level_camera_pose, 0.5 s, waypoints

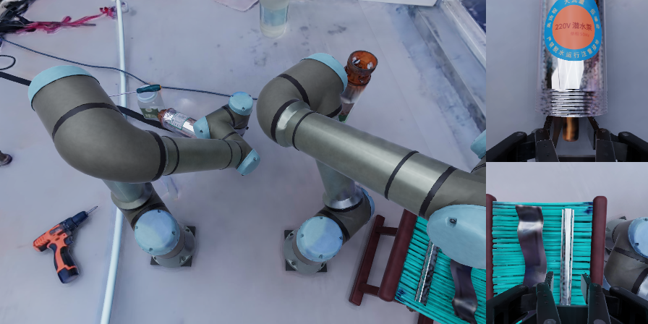R 451 570 100, 2 100 1, -87 1 50, 39. L -51 932 563, -15 98 9, 48 -1 87, 46. Camera 979, 0 88 47, 100 0 0
R613643275502600501413501550039 L487733391485598509548499587046

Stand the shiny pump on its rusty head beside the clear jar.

R613643275502600502413501549039 L487734391485598509549500587003
